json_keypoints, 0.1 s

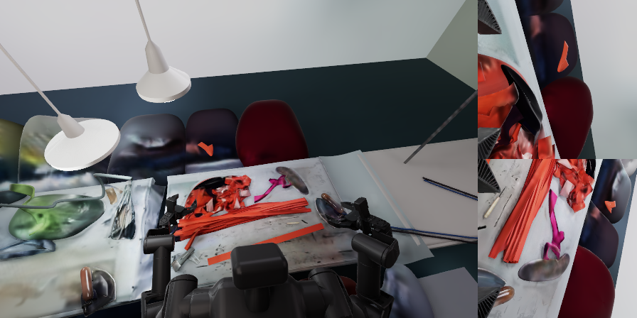R 380 -418 265, 69 40 -61, 51 -86 2, 108. L 549 327 141, 88 -30 -36, -33 -94 -1, 108. Camera -41 45 1209, 62 -2 -78, -4 -100 -1
{"right": {"points": [298.0, -465.7, 338.4, 347.4, -363.2, 263.8, 413.3, -472.9, 266.6]}, "left": {"points": [443.6, 364.0, 184.5, 528.2, 267.1, 140.3, 570.7, 387.8, 142.2]}}

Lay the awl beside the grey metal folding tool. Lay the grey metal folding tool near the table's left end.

{"right": {"points": [321.0, -453.9, 303.8, 347.0, -347.7, 222.9, 433.0, -442.4, 227.4]}, "left": {"points": [389.7, 374.4, 193.4, 460.5, 275.2, 133.0, 512.8, 391.9, 138.4]}}
